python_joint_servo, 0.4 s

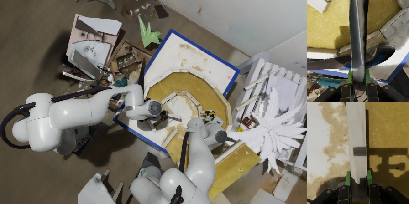R joints -14 21 2 -136 23 162 -73, 518 -419 100, 15 11 -98, 64 -77 1, 27. L joints -5 15 -38 -125 17 125 18, 386 -20 202, -7 17 -98, -95 -32 1, 22. Camera 377 -93 1359, 7 4 -100, 53 -85 0
right.servo_j([-0.250, 0.365, 0.036, -2.373, 0.395, 2.834, -1.271])
right.gripper.move(0.027)
left.servo_j([-0.094, 0.262, -0.663, -2.182, 0.298, 2.189, 0.316])
left.gripper.move(0.022)

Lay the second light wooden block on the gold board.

right.servo_j([-0.265, 0.390, 0.049, -2.346, 0.420, 2.828, -1.300])
right.gripper.move(0.000)
left.servo_j([-0.090, 0.248, -0.664, -2.190, 0.296, 2.188, 0.317])
left.gripper.move(0.000)
